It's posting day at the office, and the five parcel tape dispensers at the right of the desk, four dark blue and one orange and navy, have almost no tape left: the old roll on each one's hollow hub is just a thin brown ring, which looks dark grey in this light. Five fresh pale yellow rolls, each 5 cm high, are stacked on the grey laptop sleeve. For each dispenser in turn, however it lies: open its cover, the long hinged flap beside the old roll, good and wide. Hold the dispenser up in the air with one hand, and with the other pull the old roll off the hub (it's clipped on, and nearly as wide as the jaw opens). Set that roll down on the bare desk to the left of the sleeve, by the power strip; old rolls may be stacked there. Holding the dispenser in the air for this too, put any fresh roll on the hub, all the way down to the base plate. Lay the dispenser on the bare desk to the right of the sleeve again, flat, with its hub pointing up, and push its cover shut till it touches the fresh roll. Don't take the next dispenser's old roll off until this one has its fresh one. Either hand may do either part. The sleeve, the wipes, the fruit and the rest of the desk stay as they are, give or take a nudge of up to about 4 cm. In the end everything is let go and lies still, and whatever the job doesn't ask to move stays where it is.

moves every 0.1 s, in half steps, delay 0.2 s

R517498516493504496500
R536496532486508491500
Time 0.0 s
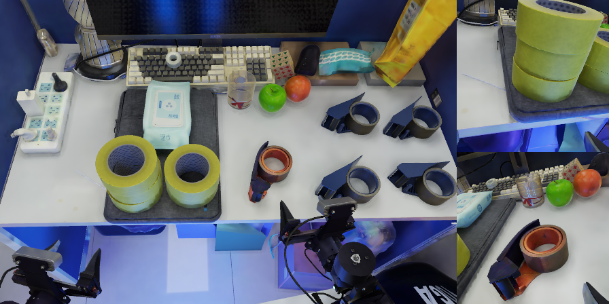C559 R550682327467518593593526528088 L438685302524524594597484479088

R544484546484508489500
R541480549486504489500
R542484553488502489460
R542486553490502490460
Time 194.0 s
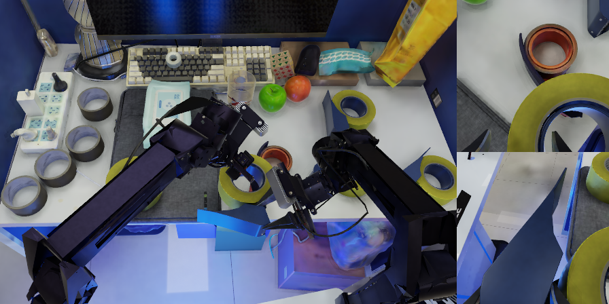C559 R527679314419550470469508595041 L516675350541581541568502427043

R495492503 L495488497
R498496502 L493466494
L487448491500506498500
L480446488500512498500
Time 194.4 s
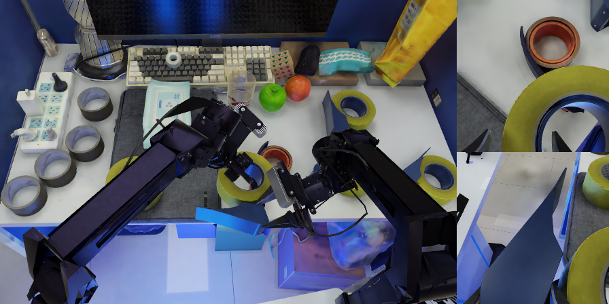C559 R527677315417548471470505595041 L515673350540582541568503427043

L471454484501526494500
L460456484504534489500
R514500513500506500490 L451466482507540487540
R526498524500514500490 L447472481507542487540
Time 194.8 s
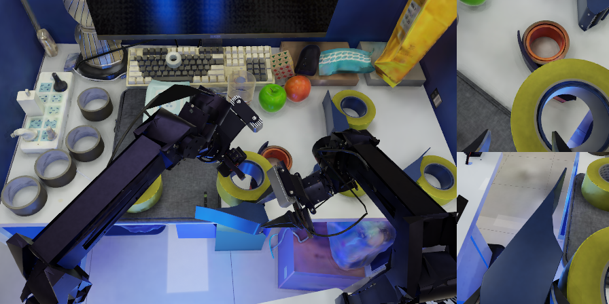C559 R526677315417548471470505595041 L510666347546581535559501420043

R541496539502522500490 L449476479509542487531
R549496549502528500490 L450482476507538487512
R552494553504530503490 L462486478506530489500
R554494554502530502490 L469488481504524491500
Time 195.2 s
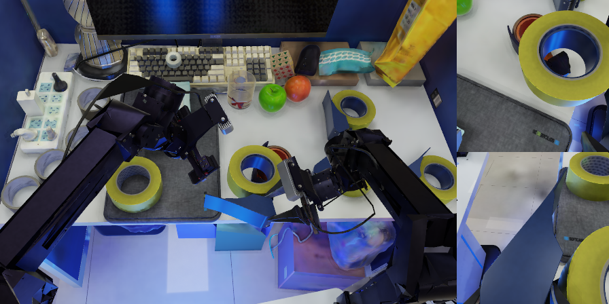C559 R533677321414548483483505598041 L499663344559577525540499408087

R554494554502530500490 L481490484504520493500
R554494556502530500490 L485492485501516494500
R554492556502528500490 L486492487501514494500
R554492556502528500490 L488492487501512494500
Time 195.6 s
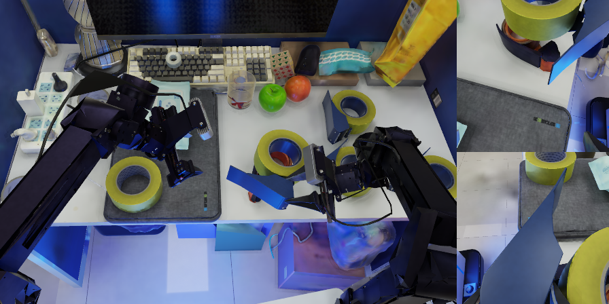C559 R544676331412548501503503600041 L493663342564575519530499405087

R556492556502530500490 L486494487501512494500
R556492556502530502490 L486494487501512494500
R558492557502530502490 L486494487501512494500
R558492557502530500490 L486492487502512492500
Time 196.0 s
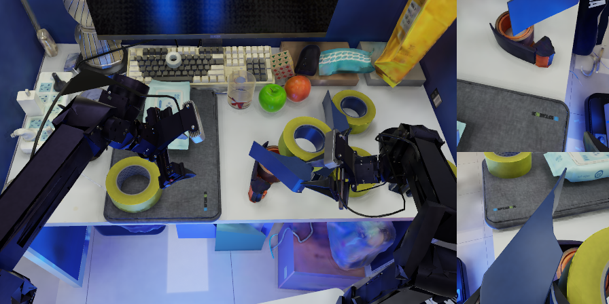C559 R554674341414547518522503597041 L490663341566574516524499403087

R558492557502530500490 L486492487502512492500
R559492559504528501490 L489492485501512494500
R561492559504528501490 L489492485501512494500
R561492561504530499490 L486492487501512494500
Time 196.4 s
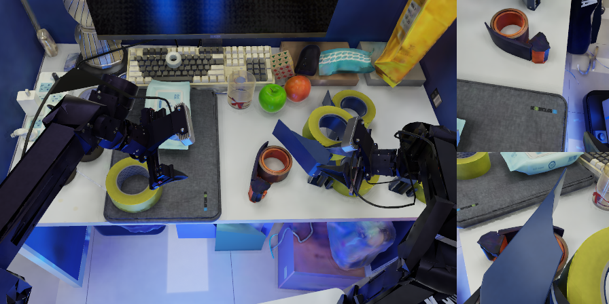C559 R565673351419547534540504591041 L487663340568572513519500402087

R563492562504530499490 L486492487502512492500
R565492562507530497490 L488492487502512492500
R567494561507530497490 L494492489501510494500
R567494563507532495490 L500492490499506496500
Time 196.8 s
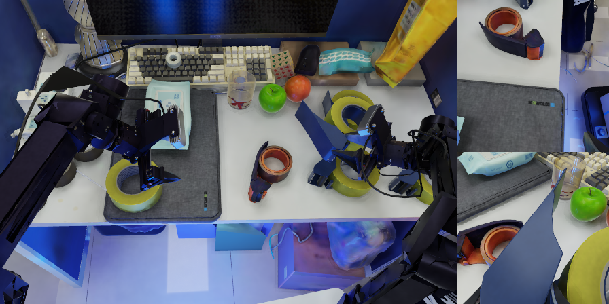C559 R575672360426546549557505582041 L484663339570571510513500401087

R571498563505532495490 L504492493499504496500
R575502564506534491490 L505492495
R579508563504536491490 L505492495
R583506564504538489490 L505494495
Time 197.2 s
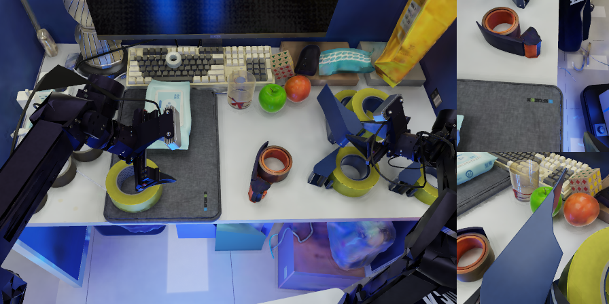C559 R585672369434543562570506571041 L483663338570571509512500401087

R583508564504538489490 L503496496
R585510562505540487490
R589510563505542485490
R591510563507544485490
